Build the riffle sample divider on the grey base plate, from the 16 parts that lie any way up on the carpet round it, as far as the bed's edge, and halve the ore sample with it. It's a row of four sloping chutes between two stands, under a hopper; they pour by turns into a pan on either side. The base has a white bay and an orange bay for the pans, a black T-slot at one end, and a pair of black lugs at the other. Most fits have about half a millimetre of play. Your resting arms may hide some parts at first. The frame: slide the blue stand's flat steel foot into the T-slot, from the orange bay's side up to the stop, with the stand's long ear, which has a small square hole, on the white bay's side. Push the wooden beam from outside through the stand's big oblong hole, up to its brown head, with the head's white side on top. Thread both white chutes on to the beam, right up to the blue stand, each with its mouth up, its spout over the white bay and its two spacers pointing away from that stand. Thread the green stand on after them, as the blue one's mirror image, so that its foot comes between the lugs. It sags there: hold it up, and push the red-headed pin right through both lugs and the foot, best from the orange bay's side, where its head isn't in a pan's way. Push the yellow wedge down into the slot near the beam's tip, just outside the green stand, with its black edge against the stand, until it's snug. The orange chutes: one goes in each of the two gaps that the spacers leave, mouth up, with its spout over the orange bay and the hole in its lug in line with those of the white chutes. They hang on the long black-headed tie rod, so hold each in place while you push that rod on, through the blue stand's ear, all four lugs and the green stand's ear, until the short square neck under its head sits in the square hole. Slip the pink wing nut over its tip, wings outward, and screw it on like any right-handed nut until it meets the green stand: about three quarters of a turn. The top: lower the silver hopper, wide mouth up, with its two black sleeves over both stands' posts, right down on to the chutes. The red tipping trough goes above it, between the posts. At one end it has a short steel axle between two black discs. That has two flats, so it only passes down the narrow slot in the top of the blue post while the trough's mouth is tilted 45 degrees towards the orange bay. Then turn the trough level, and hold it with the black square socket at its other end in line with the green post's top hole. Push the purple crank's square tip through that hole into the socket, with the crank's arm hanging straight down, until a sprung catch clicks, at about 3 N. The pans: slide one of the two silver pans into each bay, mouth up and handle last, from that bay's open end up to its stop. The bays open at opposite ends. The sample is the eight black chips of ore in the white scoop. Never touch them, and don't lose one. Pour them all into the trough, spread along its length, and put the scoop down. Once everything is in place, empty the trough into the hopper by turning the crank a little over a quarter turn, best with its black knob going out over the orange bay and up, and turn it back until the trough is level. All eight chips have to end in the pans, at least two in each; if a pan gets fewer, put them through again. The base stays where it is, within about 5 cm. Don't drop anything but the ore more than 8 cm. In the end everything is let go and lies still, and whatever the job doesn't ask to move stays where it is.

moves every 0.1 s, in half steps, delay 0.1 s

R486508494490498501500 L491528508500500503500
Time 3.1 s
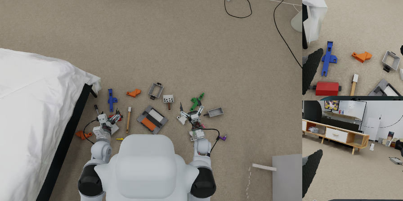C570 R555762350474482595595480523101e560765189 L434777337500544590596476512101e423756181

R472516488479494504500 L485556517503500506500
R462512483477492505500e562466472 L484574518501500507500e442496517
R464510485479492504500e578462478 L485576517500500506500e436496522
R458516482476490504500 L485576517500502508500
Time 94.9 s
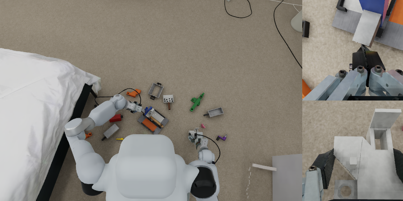C570 R581862315492575565599513496069e574760188 L481858360549587508469526409000e396747292

R471492516488526525490e483516511
R473490518489526524490e491512514
R467492515489522524490
R464494512489524527490
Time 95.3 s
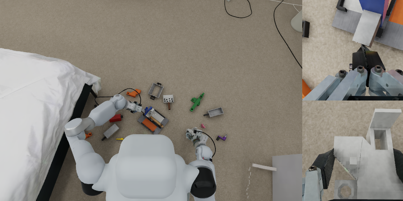C570 R574862316490580559592530476069e569764191 L481858360549587508469526409000e396747292

R473492515491526525490e477518516
R474492516489526524490e485516519
R470494512487524524490
R467492515488526525490
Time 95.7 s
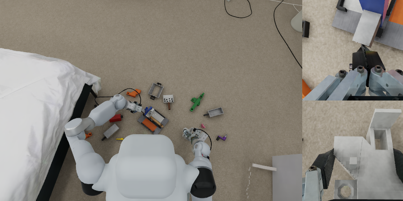C570 R568862317485583553579543455069e564767194 L481858360549587508469526409000e396747292

R471492516489526524490
R470494515489524524490
R469496513488524525490e504510518
R467496512488524525490e494512520
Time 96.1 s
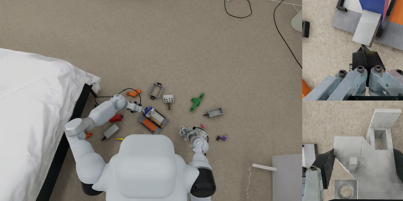C570 R562861319479585549558551437069e561770197 L481858360549587508469526409000e396747292

R470496512489524524490
R471498511488526525490
R471498511488526525490e490512521
R473496512488526525490e508506517
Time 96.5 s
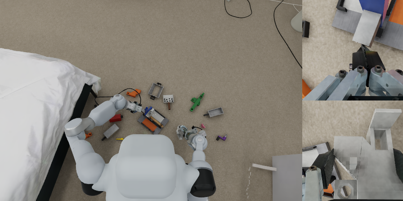C570 R555860320472584546535553423069e557772201 L481858360549587508469526409000e396747292

R473500506487524524490
R470500509487526524490
R471498511488526525490e504506516
R473498512488526525490e522502512
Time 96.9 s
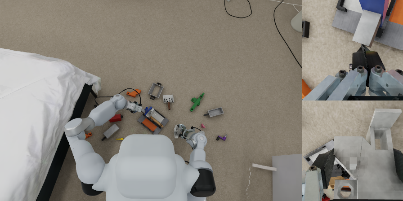C570 R548859322464583544509550414069e555774204 L481858360549587508469526409000e396747292

R474502505485524522490
R466500508485524525490
R470498512487526527490e510504510
R476498512488528525490e525500506
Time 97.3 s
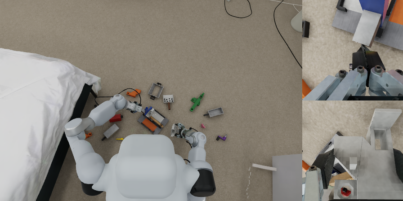C570 R543858323457580542484539409069e554775207 L481858360549587508469526409000e396747292

R474502505487524524490
R466502505487524527490
R470500509488526525490e506502506
R473500509487526524490e518498502
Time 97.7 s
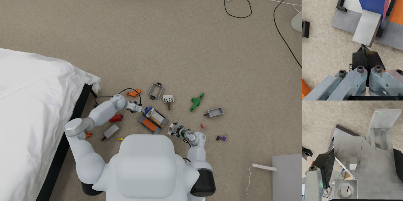C570 R537858325451575544460525412069e555775208 L481858360549587508469526409000e396747292

R484504498490512512490
R482504498493512513490
R480500505493516515490e518498499
R480500505491516517490e530496499
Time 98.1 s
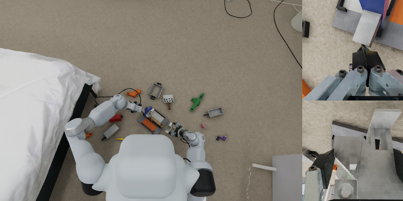C570 R533857326447572545447514416069e557775208 L481858360549587508469526409000e396747292

R492504497496506507490
R489506497496506507490
R486502500494512511490e508498500
R486502502493514513490e506498500
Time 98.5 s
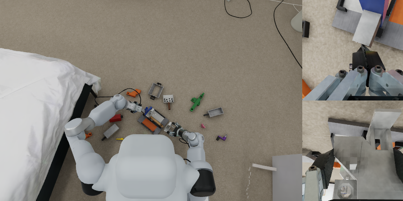C570 R531857327445570547440507420069e559775207 L481858360549587508469526409000e396747292

R486504500491510511490
R489502500494506508490
R496500504
R501500504
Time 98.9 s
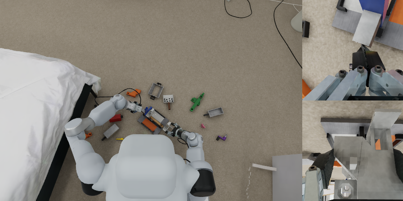C570 R529858326444569546437501422069e559775207 L481858360549587508469526409000e396747292

hold
hold
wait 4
R496500507 L501500499
R490500512503498500490 L504498496
